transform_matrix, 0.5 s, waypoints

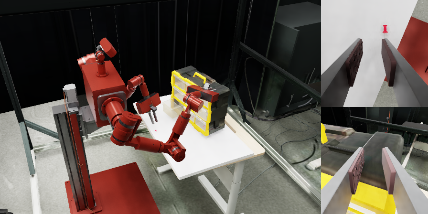R 610 -137 326, 81 49 -31, 52 -86 0, 22. L 310 46 54, 18 -30 -94, -92 -38 -6, 23. Camera -252 -1455 1263, 31 77 -56, 93 -37 0
right matrix: 0.260 0.518 0.815 0.610 0.160 -0.855 0.493 -0.137 0.952 0.002 -0.306 0.326; gripper: 0.022
left matrix: 0.337 -0.923 0.184 0.310 -0.877 -0.379 -0.295 0.046 0.342 -0.062 -0.937 0.054; gripper: 0.023

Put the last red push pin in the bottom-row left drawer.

right matrix: 0.267 0.506 0.820 0.611 0.155 -0.863 0.481 -0.137 0.951 -0.001 -0.309 0.332; gripper: 0.023
left matrix: 0.375 -0.920 0.118 0.294 -0.873 -0.393 -0.289 0.041 0.312 0.006 -0.950 0.057
